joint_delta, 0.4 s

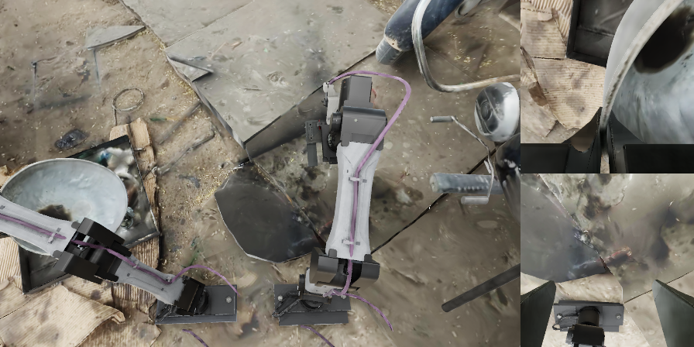R joints -11 86 109 -88 -5 -11, 274 -203 297, 43 1 -90, 3 -100 0, 87. L joints 70 116 134 -83 3 33, 140 564 253, 20 38 -90, 61 -77 -19, 3. Camera -111 -36 954, 48 1 -88, -3 -100 -2

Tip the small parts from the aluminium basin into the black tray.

L468423395464518505497
